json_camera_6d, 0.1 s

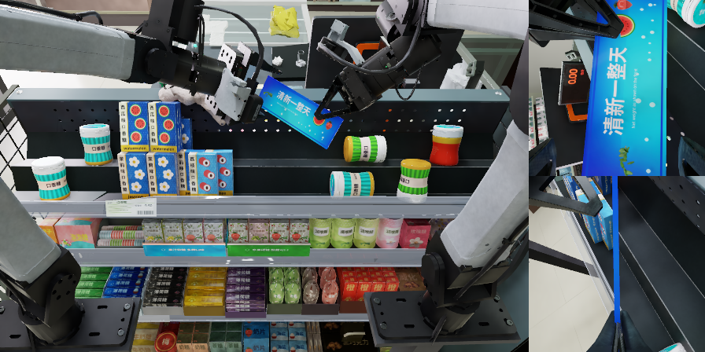R 99 -109 633, -74 47 48, 42 -24 88, 2. L 2 -144 640, 84 12 52, -36 84 39, 77. Camera 551, 1 -71 -70
{"right": {"position": [0.099, -0.109, 0.633], "rotation": [-0.527, -0.850, 0.021, 0.420, -0.239, 0.875], "gripper": 0.002}, "left": {"position": [0.002, -0.144, 0.640], "rotation": [0.394, 0.521, -0.757, -0.364, 0.845, 0.392], "gripper": 0.077}}

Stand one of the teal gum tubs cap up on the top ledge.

{"right": {"position": [0.100, -0.109, 0.633], "rotation": [-0.529, -0.848, 0.020, 0.421, -0.242, 0.874], "gripper": 0.000}, "left": {"position": [-0.037, -0.142, 0.637], "rotation": [0.509, 0.356, -0.784, -0.320, 0.923, 0.211], "gripper": 0.078}}
